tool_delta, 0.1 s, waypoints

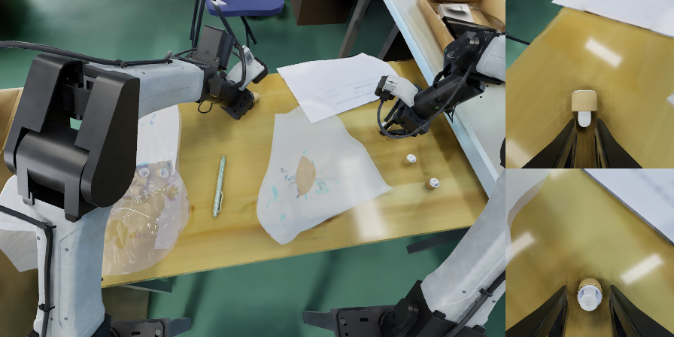R 338 528 387, -33 93 15, 46 2 89, 39. L -1 537 456, 46 78 43, 69 0 -73, 19. Camera 551, 2 89 45, 100 -3 0

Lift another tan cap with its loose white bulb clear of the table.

R497501504499500499501 L500500500499501500499
